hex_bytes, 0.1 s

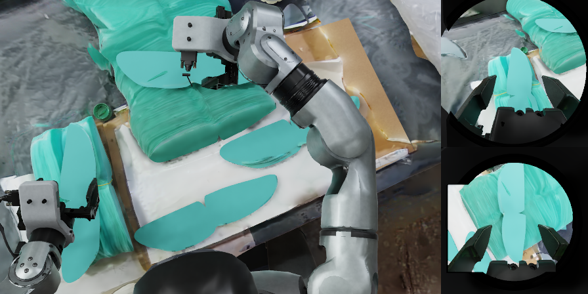R -41 752 238, -45 89 3, 8 0 100, 82. L -266 755 32, 0 65 76, 100 1 -1, 82. Camera 854, -3 99 12, 100 3 0

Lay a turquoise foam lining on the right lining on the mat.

7DD7FA8428008008000007BB80A822800800800000
